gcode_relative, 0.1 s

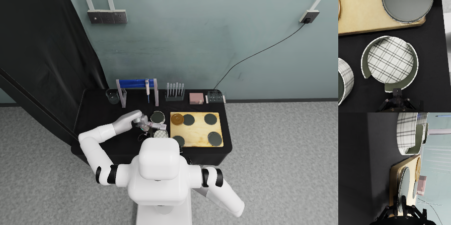R 281 -121 30, 90 13 -42, 42 7 91, 8. L 367 83 44, -1 -28 -96, -100 5 -1, 0. Camera -153 -29 1329, 49 -1 -87, 2 -100 2

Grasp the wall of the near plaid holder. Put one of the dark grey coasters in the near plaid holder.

T1 G91 G1 X1.6 Y0.7 Z16.2 A0.8 B-3.3 C0.0 S0.0
